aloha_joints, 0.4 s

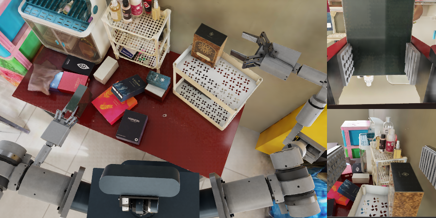R joints -77 72 143 -118 104 90 -32, 485 -284 555, 51 85 -13, 86 -51 3, 74. L joints 103 74 -57 -67 141 48 4, 376 415 121, 93 -35 -8, 35 93 -1, 38. Camera -40 -48 1334, 33 1 -94, 4 -100 0
[1.792, 1.298, -0.998, -1.171, 2.459, 0.846, 0.078, 0.47, -1.352, 1.265, 2.500, -2.055, 1.813, 1.577, -0.555, 0.92]

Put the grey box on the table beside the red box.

[1.769, 1.319, -0.985, -1.102, 2.476, 0.888, 0.059, 0.00, -1.353, 1.266, 2.492, -2.044, 1.810, 1.580, -0.564, 0.94]
